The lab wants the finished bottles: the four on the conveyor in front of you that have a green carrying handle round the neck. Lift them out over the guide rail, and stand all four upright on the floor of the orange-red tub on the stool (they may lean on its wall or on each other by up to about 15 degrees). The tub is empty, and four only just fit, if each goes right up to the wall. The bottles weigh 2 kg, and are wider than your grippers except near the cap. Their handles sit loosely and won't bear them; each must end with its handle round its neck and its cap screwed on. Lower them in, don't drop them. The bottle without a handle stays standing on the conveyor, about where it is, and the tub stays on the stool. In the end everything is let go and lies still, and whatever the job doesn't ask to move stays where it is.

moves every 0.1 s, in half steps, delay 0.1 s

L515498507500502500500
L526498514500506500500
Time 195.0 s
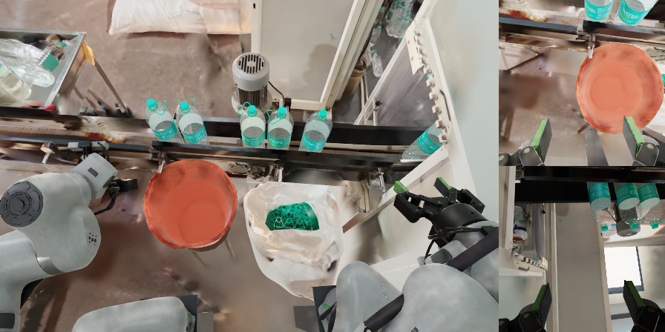C564 R593648314491554584400498491087e527682192 L409684327496588547600500509087e439637180

L568494535500514500494
L604490556501522498494
L641486577502528497489
L660482591500532496494
L668478598500532496490
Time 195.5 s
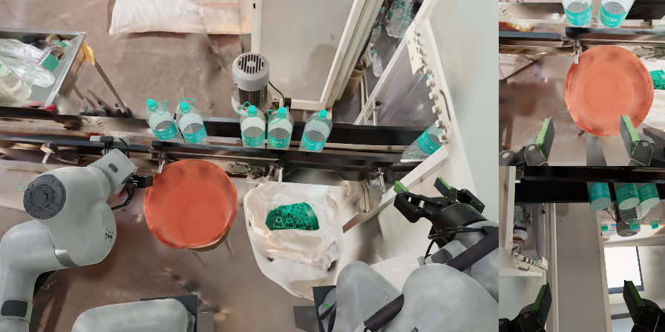C564 R593648314491554584400498491087e527682192 L425683333501587549600501497076e435634184

L669478604499532494494
L669478606499532494492
L669480606499532494500
L669480606500534496500
L672478606500534496500
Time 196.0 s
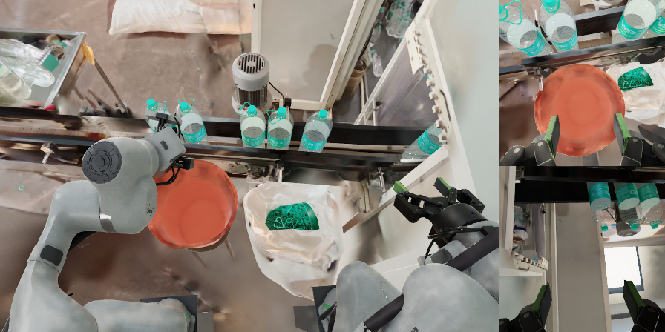C564 R593648314491554584400498491087e527682192 L455681349512587549597501476068e429622200

L672478606502534497500
L672480606503536495500
L671486607503536495500
L670492609503538495500
L663502612505534496500
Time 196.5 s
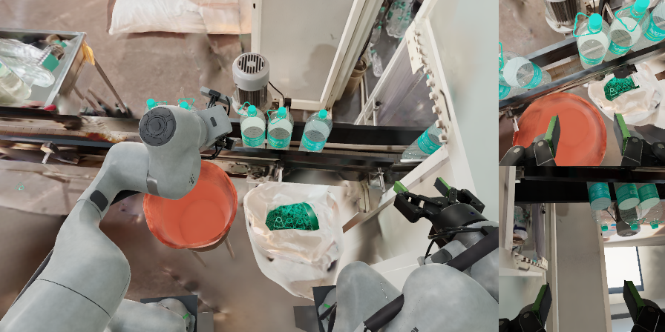C564 R593648314491554584400498491087e527682192 L484679364522585547590501457068e431614223

L658508613505530496500
L649518612505526496500
L645524612505524496500
L634528610505522496500
L628532609505522496500
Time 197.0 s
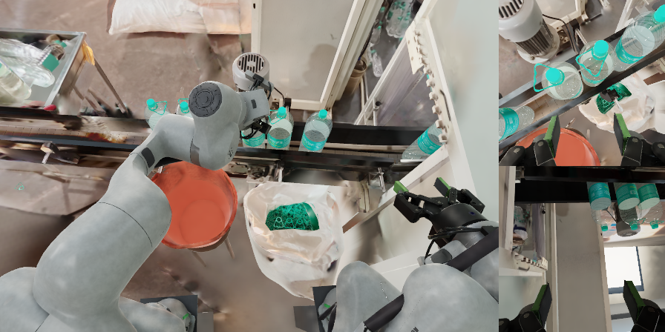C564 R593648314491554584400498491087e527682192 L509683381531584545582500443068e438613246

L602526593506518499500
L580518576506514499500
L551504554504510500500
L530494535506506501500
L515486521506504501500
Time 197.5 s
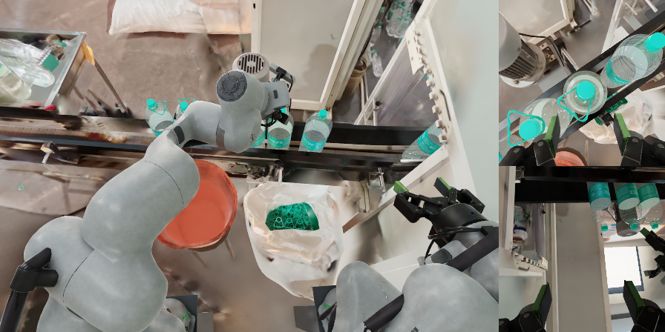C564 R593648314491554584400498491087e527682192 L522689392535583543578499438068e443616262

L510484514506504501500
L510486511
L510488511
L509490508
L507496507
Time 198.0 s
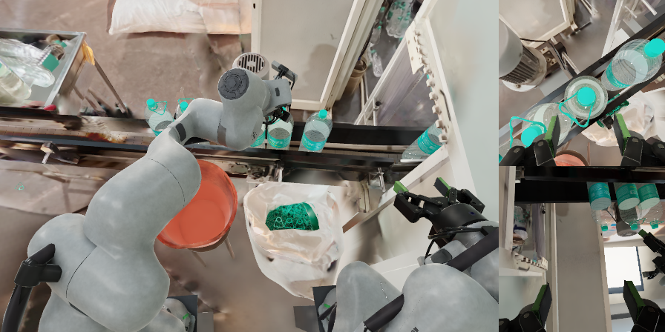C564 R593648314491554584400498491087e527682192 L523687393535582545578501437068e444616263

L503500507
L501502506
L500504504
hold
hold
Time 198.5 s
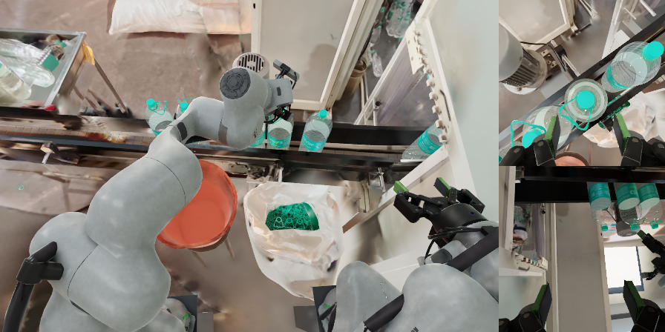C564 R593648314491554584400498491087e527682192 L524687394535582545577501437068e444616264

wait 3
L502510504
L508520510
L519544522
L530564531
L533564530
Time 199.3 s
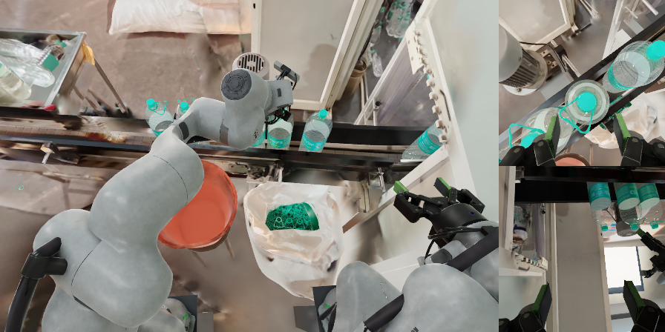C564 R593648314491554584400498491087e527682192 L525691396535582545577502436068e445618267

L531558529
L523534519
L514512511
L507498504498494499500
L502492501498494499500
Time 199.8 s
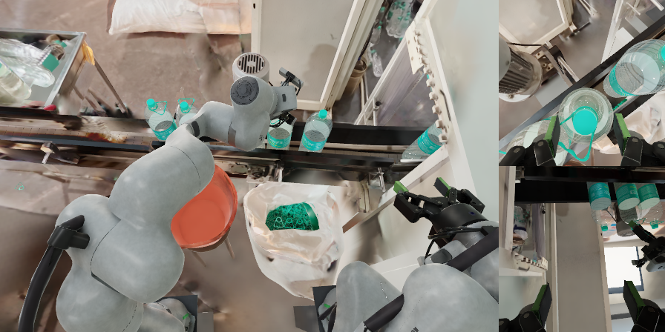C564 R593648314491554584400498491087e527682192 L529699399536582545576502435068e448621273

L501494498498494499460
L499496497497496498460
L498500496497496498460
L498500496497498501460
L498500496497498501463
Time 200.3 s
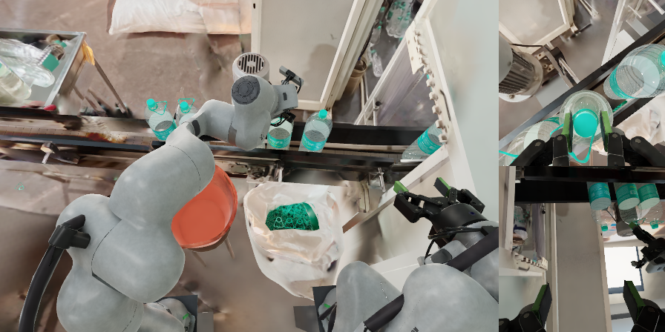C564 R593648314491554584400498491087e527682192 L529699400535582545577502437028e448621273

L501500494497500501471
L501500494497500501472
L501500494497500501472
L500500496
L500500496
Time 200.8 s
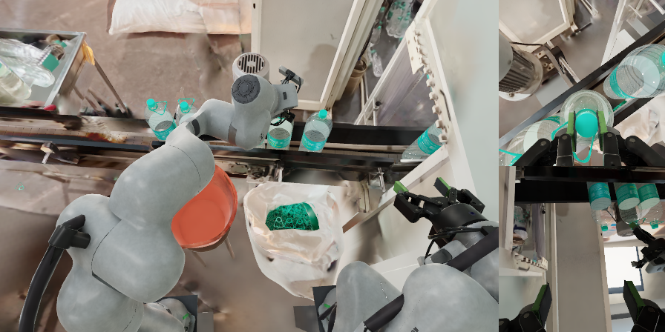C564 R593648314491554584400498491087e527682192 L529699400535582545578501437027e448621273

hold
hold
L503484502
L506468509
L509452513
L512436519
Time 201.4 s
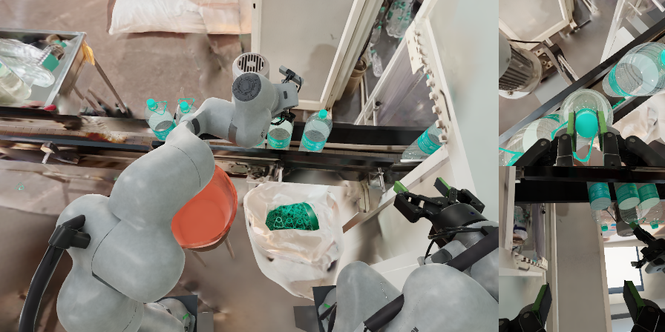C564 R593648314491554584400498491087e527682192 L529699399534584542578500437027e448621273

L512426522507500497490
L511416524510500495490
L509412520511500493490
L505408515514500492490
L505408518514498492490
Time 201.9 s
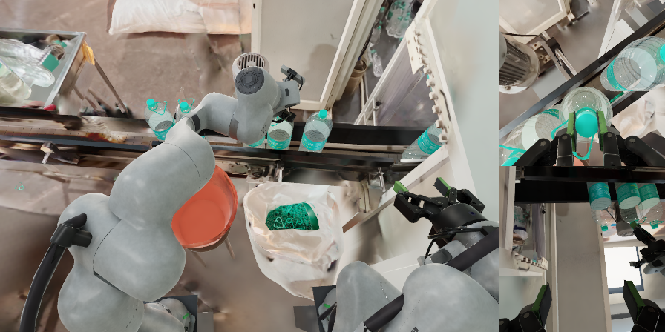C564 R593648314491554584400498491087e527682192 L529699398532586539577500436027e448621274

L505408518514498492490
L505408518514498492490
L507408519514500492490
L507408519517500492490
L507408519517500492490
L505412518514500492490
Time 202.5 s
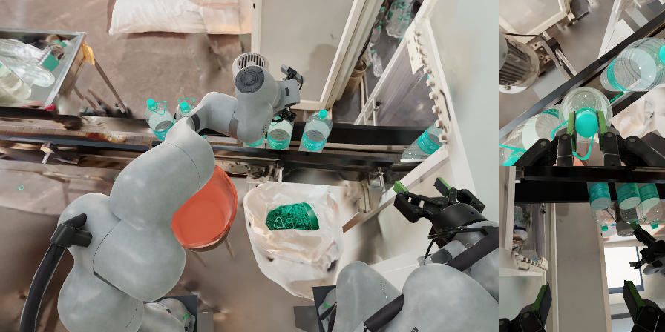C564 R593648314491554584400498491087e527682192 L529697398533586540577500437027e448621273

L506424513513500494490
L504448509510500495490
L500480507505500496490
L499506506
L500520507
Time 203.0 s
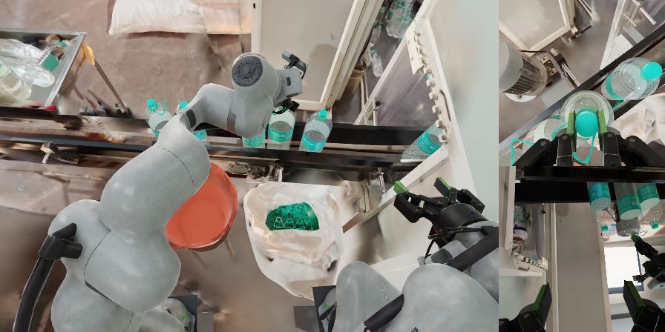C564 R593648314491554584400498491087e527682192 L530684399535582545577502437027e447619270

L500522507
L500518507
L503510507
L504502505
L503496502
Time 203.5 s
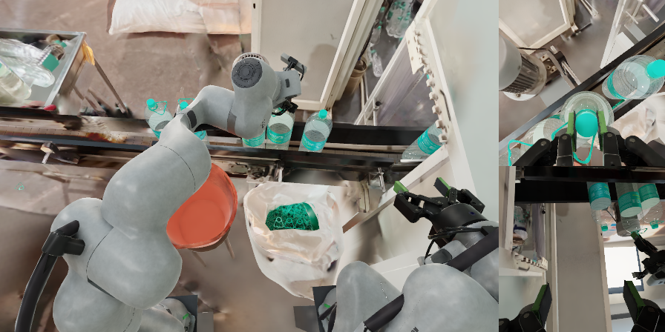C564 R593648314491554584400498491087e527682192 L529688400534583544578501437027e447620271

L504492498
L502494497
L502496497
L500496496
L500496496
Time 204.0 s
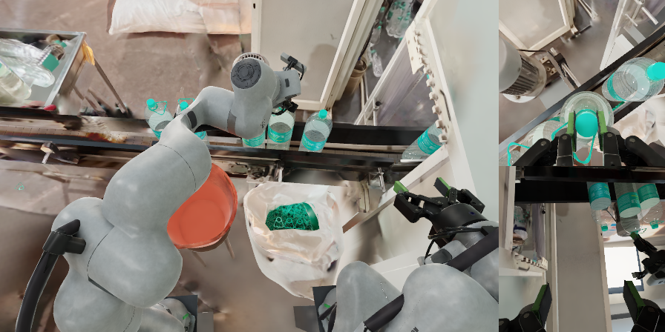C564 R593648314491554584400498491087e527682192 L530688400535582544578501437027e447620271

L500496496
L499496497
L498496499
L497496498
L497498498
hold
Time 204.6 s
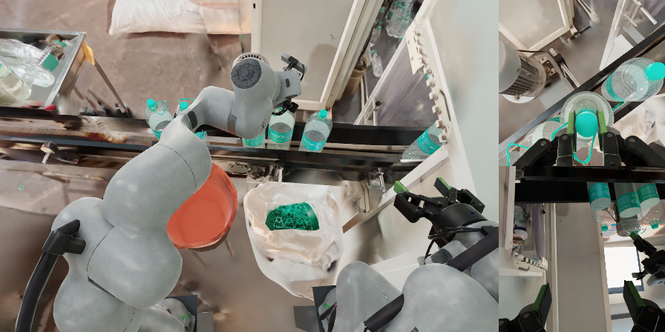C564 R593648314491554584400498491087e527682192 L530687400536582545577501437027e447620271

hold
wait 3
L499492497
L498484499
L501454503498500503490
L503428507496500502490
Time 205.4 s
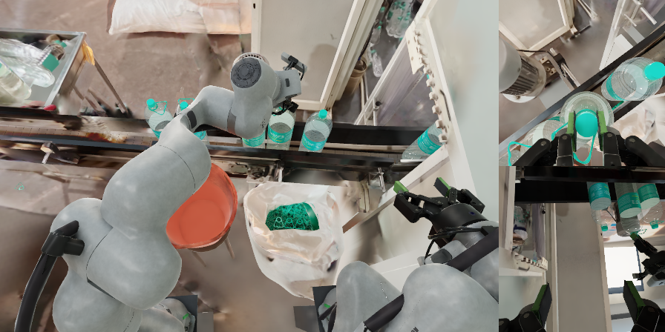C564 R593648314491554584400498491087e527682192 L529686400535583544577501437027e447620271

L504394512495500504490
L506370520495498504490
L505362522494498506490
L506362525494496506490
L504386519494496506490
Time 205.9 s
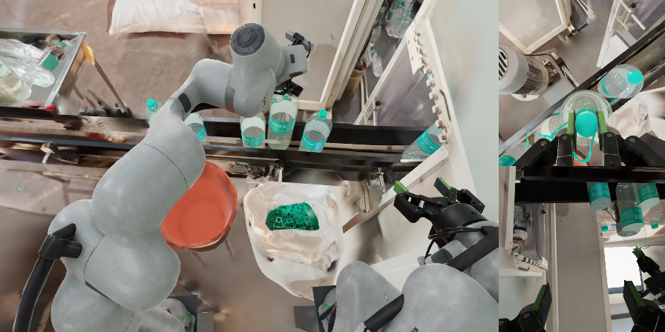C564 R593648314491554584400498491087e527682192 L530663399535585540576500435027e447619270

L505414515494494506490
L507454497497496505490
L508482484500498504490
L504504448500500504490
L496512412500504504490
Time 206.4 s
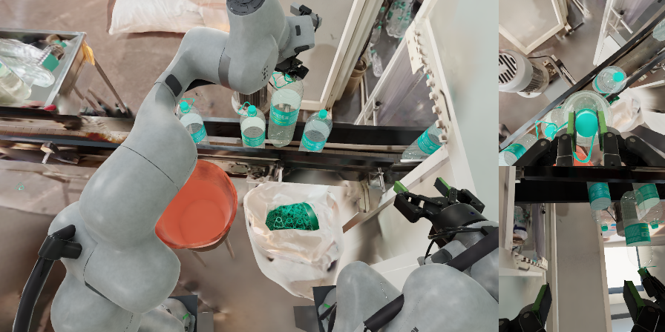C564 R593648314491554584400498491087e527682192 L531649394535586537574499433027e446618267

L478518380500506504490
L464520357501508503490
L439524365502508501490
L417526380502508501490
L385532412504508500490
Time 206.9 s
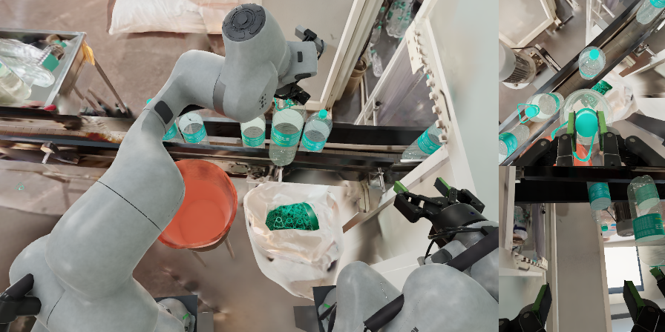C564 R593648314491554584400498491087e527682192 L528650369536587532568499427027e440613250

L360534441506508499490
L335536465506508499490
L322534478506508499490
L319534481506508499490
L322532476504508498490
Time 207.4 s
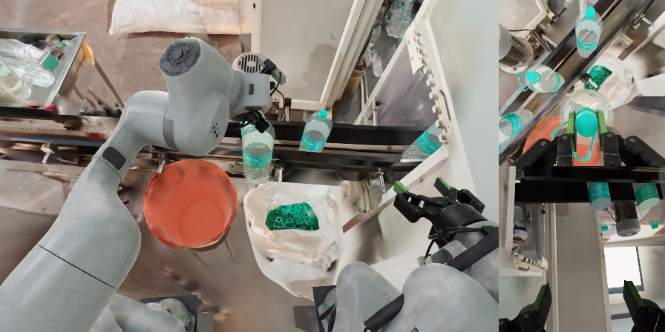C564 R593648314491554584400498491087e527682192 L501656359538587530561501421027e430612229

L329530468502510497490
L335528462499512494490
L346530460499512494490
L355534461499512494490
L381548468499510494490
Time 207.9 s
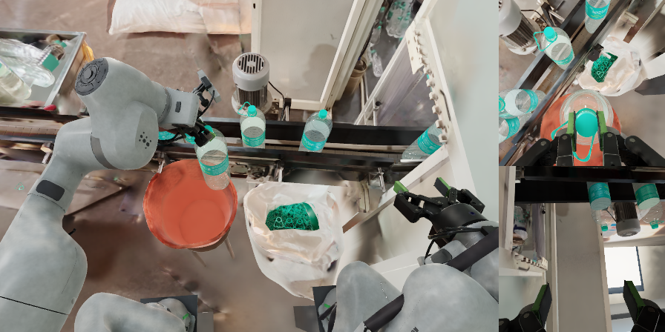C564 R593648314491554584400498491087e527682192 L468663353540587528554502416027e423615218

L403562474499510494490
L433586482498506496490
L455604488
L482622498
L499632502
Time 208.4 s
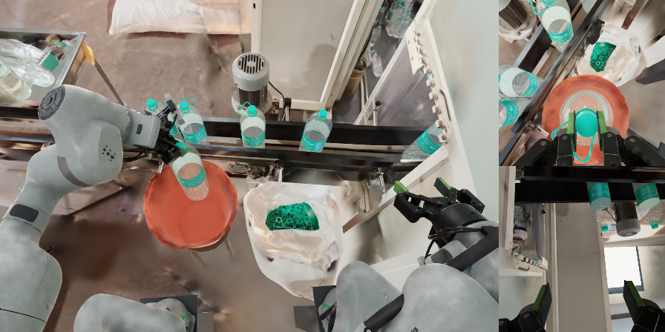C564 R593648314491554584400498491087e527682192 L452679350542587525549501413027e420616214

L512636507
L517638511499496494490
L521640516499498494490
L523642517
L522642518
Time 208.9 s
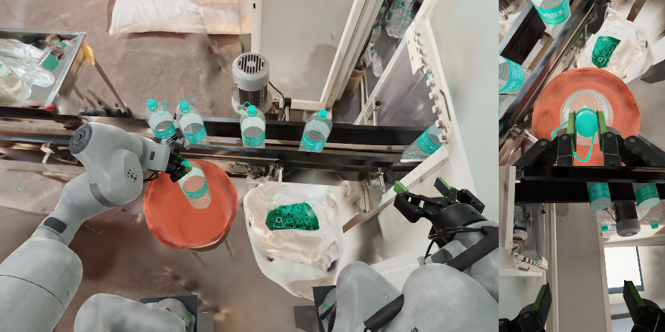C564 R593648314491554584400498491087e527682192 L453706349542587526550502413027e420615219

L522642518
L522642518
L521642516
L519642514
L519644512
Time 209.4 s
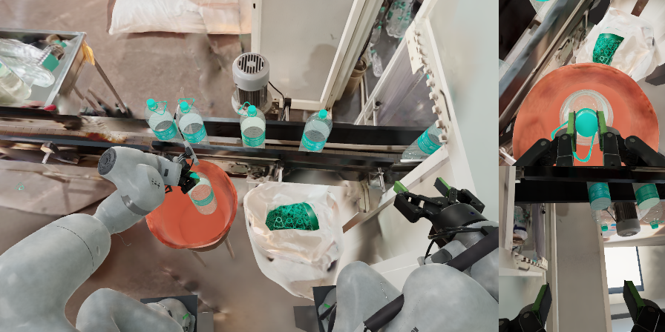C564 R593648314491554584400498491087e527682192 L455732351544586527550502414027e423613237

L517630511
L513616513
L511582516
L508554521
L503524521
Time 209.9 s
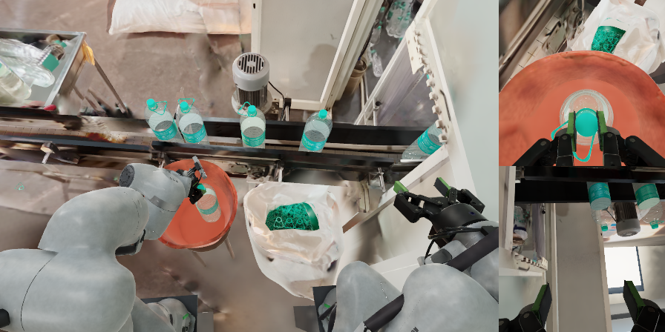C564 R593648314491554584400498491087e527682192 L456754351543587525550500413027e432613256

L504502517
L505492510
L507488504
L506492499
L505494496
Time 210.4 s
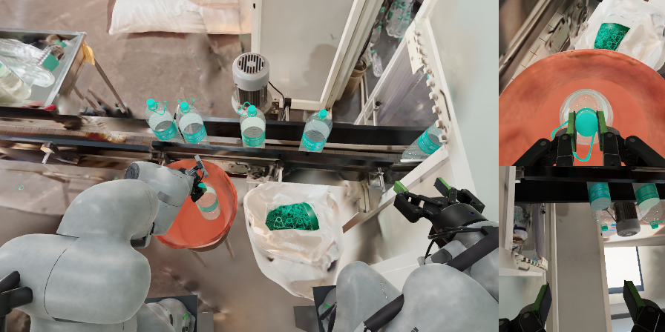C564 R593648314491554584400498491087e527682192 L456755354542587526550502413027e435614260

L506494494
L506494494
L506494494
L506494494
L505494496
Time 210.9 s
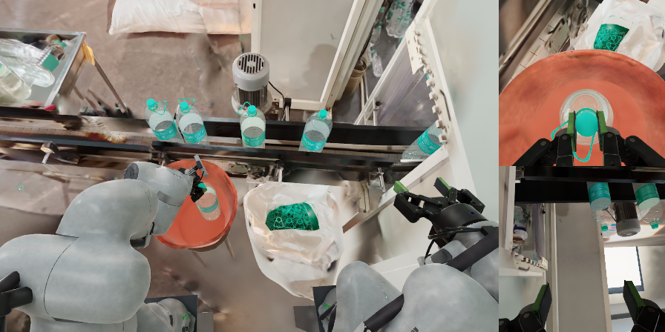C564 R593648314491554584400498491087e527682192 L456755353543587525550501413027e435614260

L504494498
L501494498
L501494498
L499496497
L499498497
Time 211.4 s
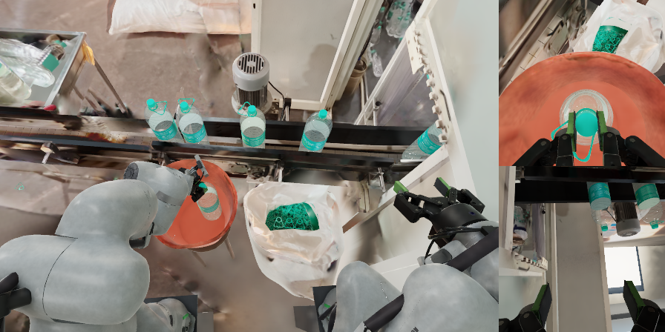C564 R593648314491554584400498491087e527682192 L457754354543586525550501413027e435614260

L498500496
L499502494
L499502494
L498502496
hold
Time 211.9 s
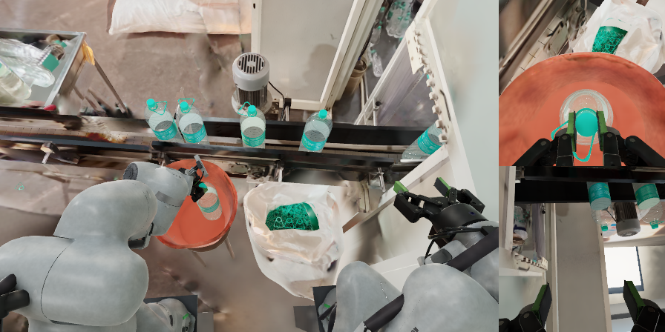C564 R593648314491554584400498491087e527682192 L457754353544586525550500413027e434614259

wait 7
L500502507
L501504510
L503506514
L505508515
L505510515
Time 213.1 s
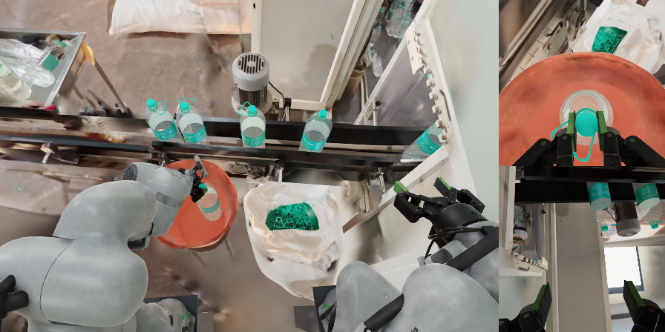C564 R593648314491554584400498491087e527682192 L457754353544586526550500413027e434614259

L505514515
L505520515
L503528514
L503536514
L503544514
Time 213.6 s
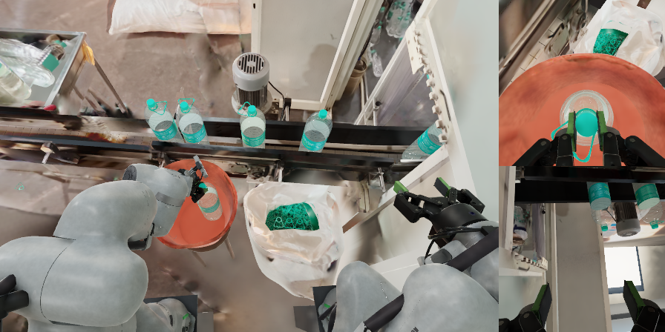C564 R593648314491554584400498491087e527682192 L457755353545585527551501414027e435614260

L503540514495502504490
L505534515495502504490
L505528518
L505522518
L504520517497500501525
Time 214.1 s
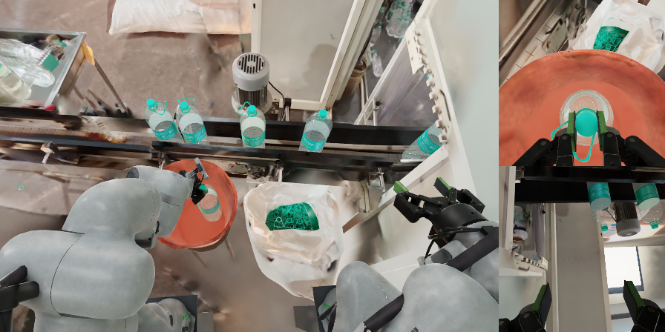C564 R593648314491554584400498491087e527682192 L457757353544586527550501414027e436615262

L504520517497500501525
L503520514496500502525
L499522506495502504519
L488546474490502508506
L482558458487500509500
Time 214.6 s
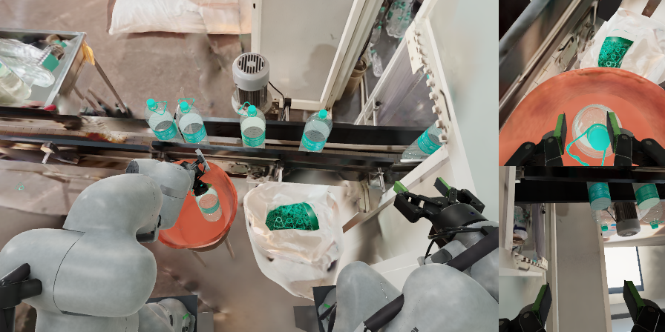C564 R593648314491554584400498491087e527682192 L460753360546583530551503414052e437615263

L483556459487500509500
L489540469491500506500
L493520484495500504500
L498502496
L500492500
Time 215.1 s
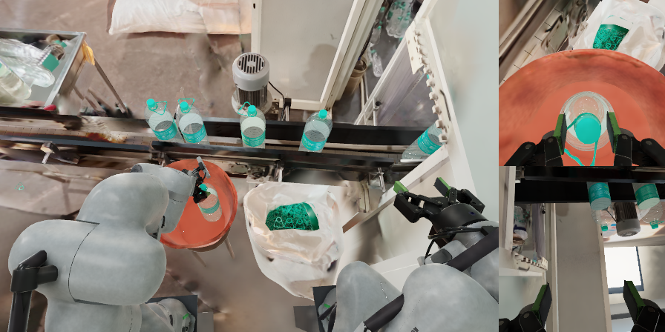C564 R593648314491554584400498491087e527682192 L458761355543587525550500414052e440617266

L499492502
L499474502
L499456502
L500412500
L501374498
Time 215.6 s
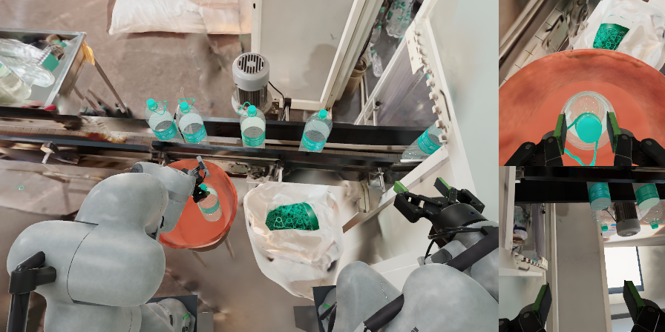C564 R593648314491554584400498491087e527682192 L457759355542588524550499413052e437616262

L505338496
L505318492506500494500
L520312491507494493500
L535314493504492493500
L555326506500484496511
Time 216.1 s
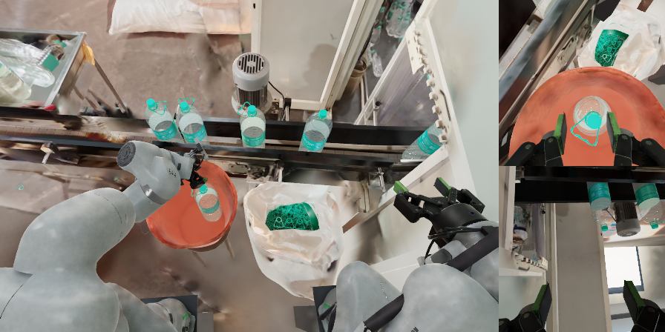C564 R593648314491554584400498491087e527682192 L460730359541587526552501415052e426612245

L569336518498478499510
L579344536497474501515
L583348548498474503506
L582352554498474503505
L580352557496472502500
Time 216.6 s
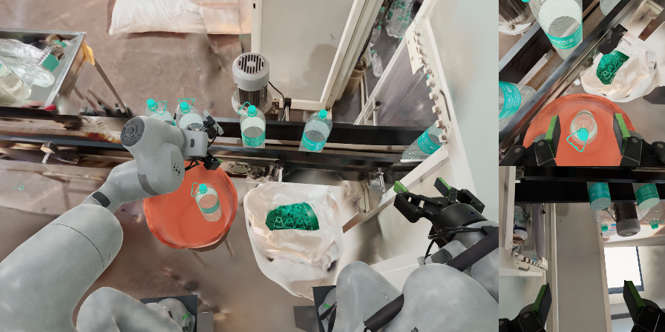C564 R593648314491554584400498491087e527682192 L476701364538586533565501424067e425612233

L577370569496472502500
L575390580496470502500
L573440605497472505500
L572484626497476505500
L568526640494480506500
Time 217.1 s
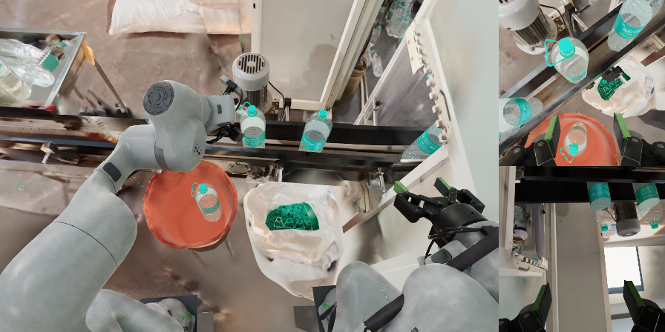C564 R593648314491554584400498491087e527682192 L491681375533586540577500436067e431612239

L562550650497482505500
L549548632500484504500
L536538608501488503500
L521516572501492503500
L507496545502494504500
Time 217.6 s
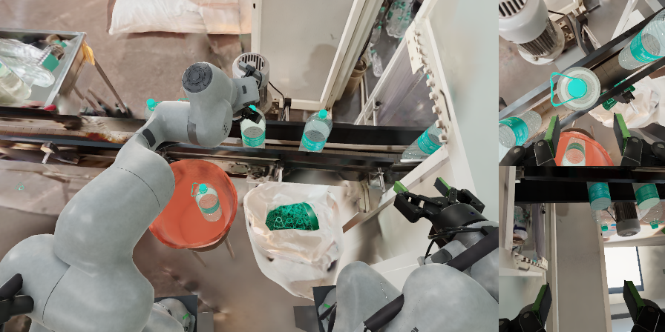C564 R593648314491554584400498491087e527682192 L500691393529587539582499442067e439614257

L500486526502496504500
L497484517
L496488514
L496490514
L498492511
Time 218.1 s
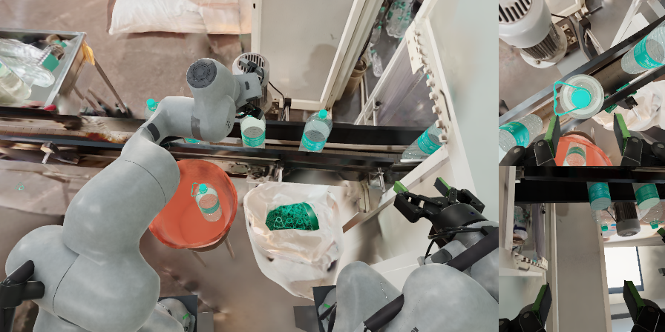C564 R593648314491554584400498491087e527682192 L500689395528587541582500443067e440615260

L499496509
L500502504
L501504503
L501504503
hold
